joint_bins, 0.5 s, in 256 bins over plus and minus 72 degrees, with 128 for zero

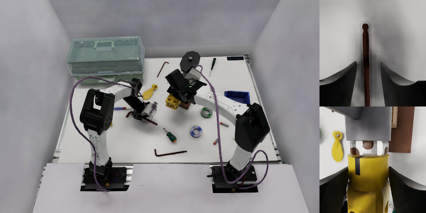R joints 41 101 82 -37 30 67, 369 -54 155, 70 -6 -71, -43 -83 -35, 64. L joints -20 116 76 -58 39 103, 292 116 25, -31 -55 -77, -87 49 0, 40. Camera -167 25 946, 50 2 -87, -1 -100 -2

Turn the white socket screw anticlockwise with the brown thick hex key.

128 128 128 128 128 128 178 128 129 127 130 128 127 126
